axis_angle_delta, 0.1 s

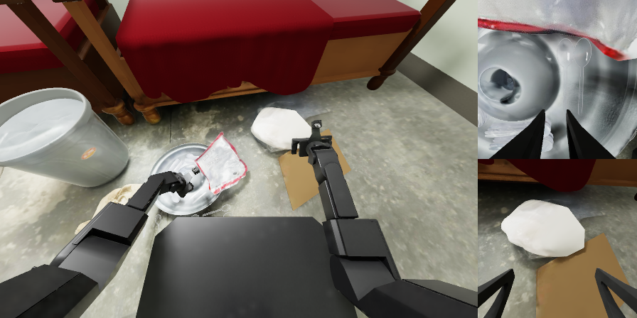R 603 -264 295, 84 -7 -54, 1 -99 14, 99. L 464 265 85, 17 -17 -97, -74 -67 -2, 25. Base. Camera 218 25 815, 49 -1 -87, 0 -100 1

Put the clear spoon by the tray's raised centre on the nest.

right position: 0.0 0.0 0.0
left position: -0.3 0.2 -0.6; rotation: 0.51 0.69 -0.51 1.1; gripper: 2.5
base: 0.0 0.0 0.0
